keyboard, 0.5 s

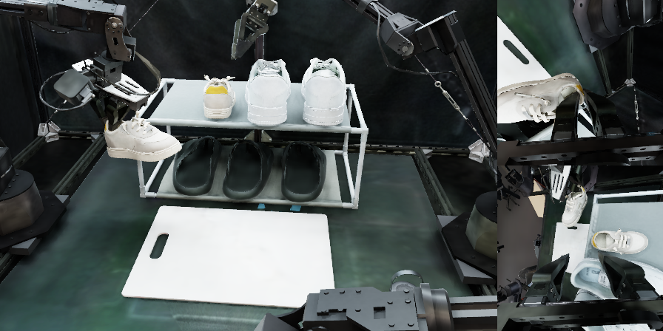R -22 253 929, -49 80 -34, -13 32 94, 60. L -270 382 861, -24 96 17, -85 -29 45, 6. Camera 582, 0 48 88, 100 -1 0

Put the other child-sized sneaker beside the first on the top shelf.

L> d6 r39 s6 k2 q20 l3 x6
